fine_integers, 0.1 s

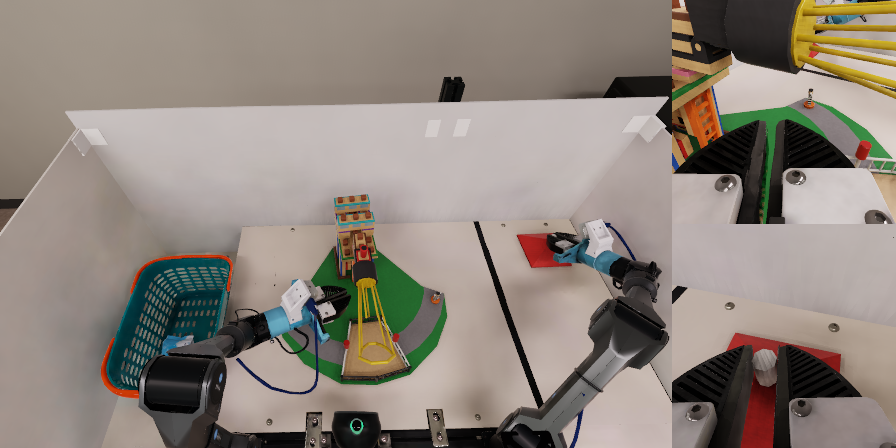R 519 -574 69, 83 25 -49, 28 -96 0, 16. L 304 56 148, 43 -88 -20, -90 -44 4, 4. Camera -80 70 905, 63 0 -78, -2 -100 -1
51890,-57385,6943,-25681,-3693,-14975,1576,30405,5644,14755,17240,-10345,13730,422

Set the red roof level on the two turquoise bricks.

51926,-57246,6659,-25737,-3728,-14911,0,30393,5642,14749,17239,-10340,13726,412
